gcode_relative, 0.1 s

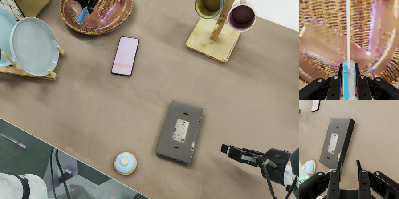R 384 -131 84, 13 70 -71, 39 -69 -61, 30. L 652 501 61, -1 0 -100, -1 -100 0, 22. Camera 155 -4 760, 36 18 -92, 45 -89 0

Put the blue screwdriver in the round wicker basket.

T1 G91 G1 X0.0 Y0.0 Z0.0 A0.0 B0.0 C0.0 S30.1
T2 G91 G1 X-0.5 Y0.0 Z-4.2 A0.0 B0.0 C0.0 S0.1
